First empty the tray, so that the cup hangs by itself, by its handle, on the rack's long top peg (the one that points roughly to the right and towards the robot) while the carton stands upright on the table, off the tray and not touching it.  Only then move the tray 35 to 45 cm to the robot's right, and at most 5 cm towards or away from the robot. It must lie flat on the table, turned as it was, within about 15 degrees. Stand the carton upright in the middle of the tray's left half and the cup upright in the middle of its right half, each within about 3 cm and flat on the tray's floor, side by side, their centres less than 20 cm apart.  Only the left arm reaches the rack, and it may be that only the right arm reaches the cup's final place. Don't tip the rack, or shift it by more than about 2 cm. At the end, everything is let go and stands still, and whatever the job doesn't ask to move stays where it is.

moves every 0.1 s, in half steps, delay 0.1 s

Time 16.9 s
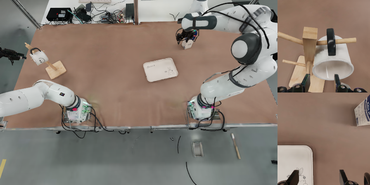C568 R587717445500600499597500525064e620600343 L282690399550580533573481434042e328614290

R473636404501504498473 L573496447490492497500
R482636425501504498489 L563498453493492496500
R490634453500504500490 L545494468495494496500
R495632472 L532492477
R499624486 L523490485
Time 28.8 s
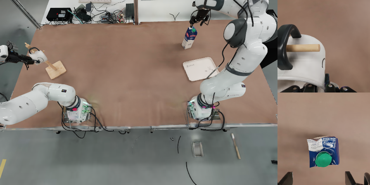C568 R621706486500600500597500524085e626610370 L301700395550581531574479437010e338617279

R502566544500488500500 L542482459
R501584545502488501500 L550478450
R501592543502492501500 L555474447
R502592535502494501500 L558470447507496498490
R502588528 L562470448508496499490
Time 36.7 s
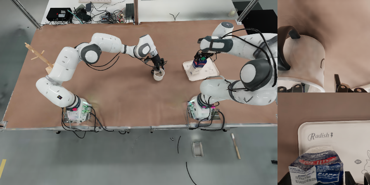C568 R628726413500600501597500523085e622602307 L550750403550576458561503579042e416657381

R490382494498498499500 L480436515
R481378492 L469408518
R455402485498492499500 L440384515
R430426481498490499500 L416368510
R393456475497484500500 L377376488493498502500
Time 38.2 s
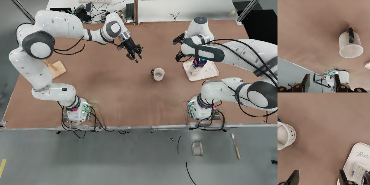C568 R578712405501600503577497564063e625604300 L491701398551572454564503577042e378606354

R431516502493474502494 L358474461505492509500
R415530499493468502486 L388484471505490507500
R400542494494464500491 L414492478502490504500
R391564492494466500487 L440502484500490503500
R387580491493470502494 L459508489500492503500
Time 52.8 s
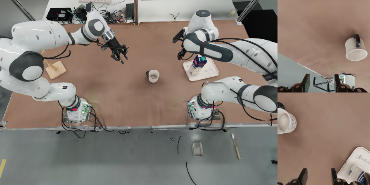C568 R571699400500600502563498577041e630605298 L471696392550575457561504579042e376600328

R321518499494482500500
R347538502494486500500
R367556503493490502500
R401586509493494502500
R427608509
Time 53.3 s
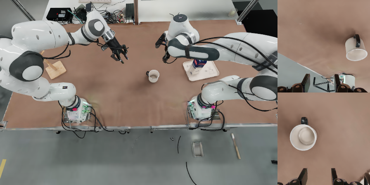C568 R545707398500600501553499585041e623601313 L471696392550575457561504579042e376600328

R451620509
R468626510
R481620507
R487612510
R489590509
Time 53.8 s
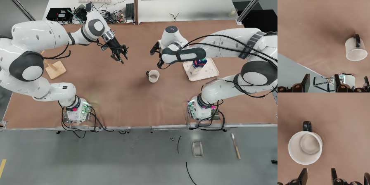C568 R542727397499600498553502585041e617599326 L471696392550575457561504579042e376600328

R488572511
R488546511
R488528511
R488516511
R490510512
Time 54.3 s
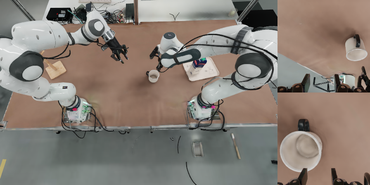C568 R542733398499600498554502584041e614600331 L471696392550575457561504579042e376600328

R490510512
R489510509
R492510506
R495508506
R496502505
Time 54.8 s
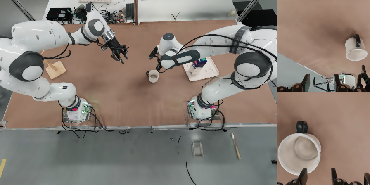C568 R541735398500600500554500584041e613600333 L471696392550575457561504579042e376600328

R496500505
R499496502
hold
hold
R503498497
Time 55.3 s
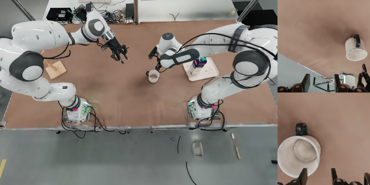C568 R540735399500600500554501584041e612600335 L471696392550575457561504579042e376600328

R503498497
R503498497
R504498498
R504498498
R504498498
R493512502
R482524506
R472548508
R463570513
R465584510
R472590508
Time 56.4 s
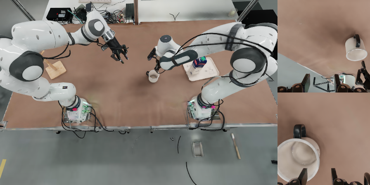C568 R538741400501600502554498584041e610601340 L471696392550575457561504579042e376600328

R479580506
R485566508
R488542508
R489524509
R489510509
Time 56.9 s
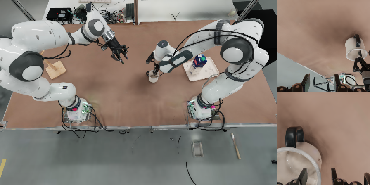C568 R536752400501600499554500584041e605604350 L471696392550575457561504579042e376600328

R492504509
R494504508503502503460
R495506506502502501460
R496508505502502501460
R497508500499500502476
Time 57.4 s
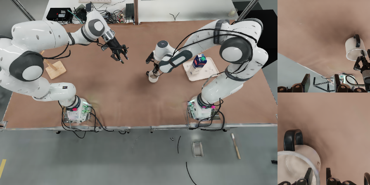C568 R536752401500600500555500584009e605605351 L471696392550575457561504579042e376600328

R496506499499500502492
R497506500499500502494
R497506500499500502494
R497506500499500502494
R497494500
R497480500
R497458500
R498436499
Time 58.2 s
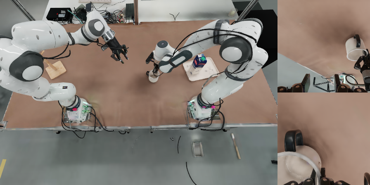C568 R535751401500600500555500584006e606604350 L471696392550575457561504579042e376600328

R501422498
R505410494
R509416489
R510426485
R510448482
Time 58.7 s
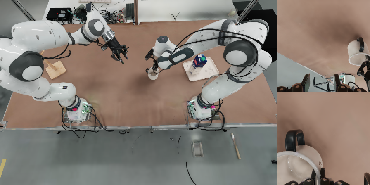C568 R534741403500600501555499583006e607603346 L471696392550575457561504579042e376600328

R510464482
R508476481
R510480479
R508480481
R508480481
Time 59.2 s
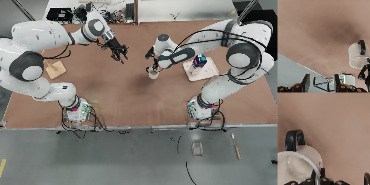C568 R534739403500600501555499584006e609602342 L471696392550575457561504579042e376600328

R509480484
R509482489
R508490494
R507496498
R504502501
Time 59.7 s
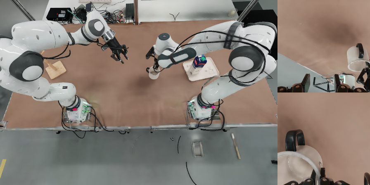C568 R535736400500600500554500584006e610601339 L471696392550575457561504579042e376600328

R502504501
R497504503
R495504503
R495504503
R493504502
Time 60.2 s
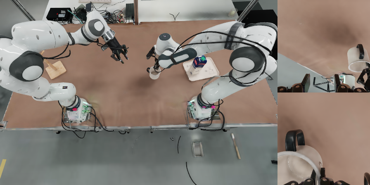C568 R536736400500600500555500584006e611601338 L471696392550575457561504579042e376600328

R493504502
R493504502
R495504503
R509494505500502500495
R523484506500506500495
R548466509500510500495
R572450511500514500495
R608426512503518500495
R630410510504522498495
R650396508506526500495
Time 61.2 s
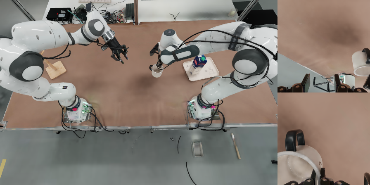C568 R549728405499600497563503577006e616600328 L471696392550575457561504579042e376600328

R661388504506528500495
R664386504504530501495
R665388503504530501495
R659392503503532503495
R656394503503530503495
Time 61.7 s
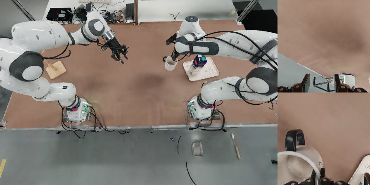C568 R575710408499600498576502565006e625601309 L471696392550575457561504579042e376600328

R660400506504530501495
R664404507504530498495
R673416512503528497495
R676424515503528497495
R682440517501526496495
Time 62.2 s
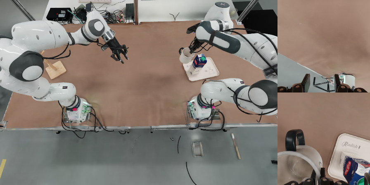C568 R604694411495600500587504549006e628606295 L471696392550575457561504579042e376600328

R686452518501526496495
R687470516498524496495
R687480516498522496495
R688490519497522495495
R688496522495522496495
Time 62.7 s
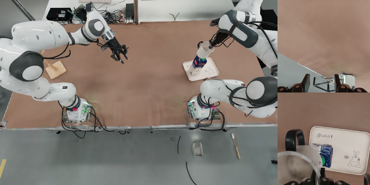C568 R637688414494600503594504535006e627606294 L471696392550575457561504579042e376600328

R683512528494522495495
R679524533494520495495
R656552535492516494495
R636574531492514494495
R603606524492510494495
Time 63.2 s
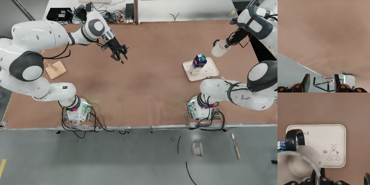C568 R667694418493600504597506522006e628602306 L471696392550575457561504579042e376600328

R580626517494506492495
R552640510494504492495
R533648501494502492495
R521646497495500493495
R514642496495498493495
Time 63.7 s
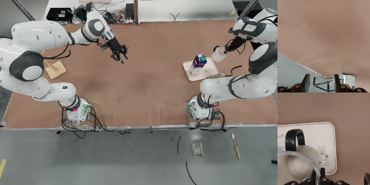C568 R674716420494600503598505519006e631600319 L471696392550575457561504579042e376600328

R511626496
R508612499
R505586504
R502566507
R499540507
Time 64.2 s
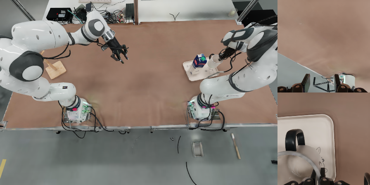C568 R676735419497600501598503520006e633599332 L471696392550575457561504579042e376600328

R499522507
R498512506
R498506506
R498506506
R498506506
